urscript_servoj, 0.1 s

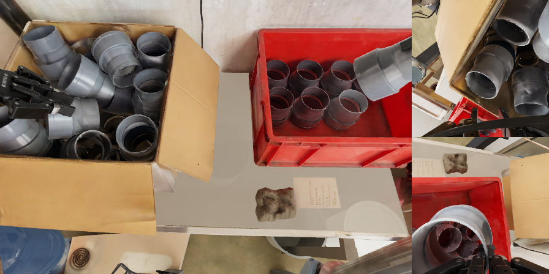R joints 60 -71 51 -52 -58 -26, 598 -327 456, 4 59 -81, 14 80 59, 7. L joints 110 -91 77 -65 -131 81, 419 407 468, 9 -67 -74, 85 43 -29, 31. Camera 169 111 890, 40 3 -91, 3 -100 -2
servoj([1.0514, -1.2377, 0.8906, -0.9111, -1.0121, -0.4580]) # right
rq_move(236) # right
servoj([1.9163, -1.5894, 1.3462, -1.1303, -2.2867, 1.4183]) # left
rq_move(163) # left

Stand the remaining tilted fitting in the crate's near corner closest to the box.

servoj([1.1098, -1.1100, 0.7073, -1.0965, -1.3397, -0.1310]) # right
rq_move(255) # right
servoj([2.0002, -1.3412, 1.0470, -0.9542, -2.0601, 1.4273]) # left
rq_move(161) # left
